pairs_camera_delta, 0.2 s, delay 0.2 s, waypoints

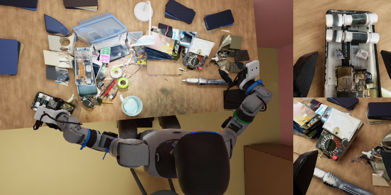R 336 -123 759, -44 -70 56, 89 -38 24, 82. L -397 45 767, -73 -31 61, 39 -92 0, 82. Camera 858, 19 -4 -98

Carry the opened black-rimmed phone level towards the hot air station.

L: position x=+1 y=-1 z=+11 rotation rx=-0.2 ry=+0.7 rz=+0.4
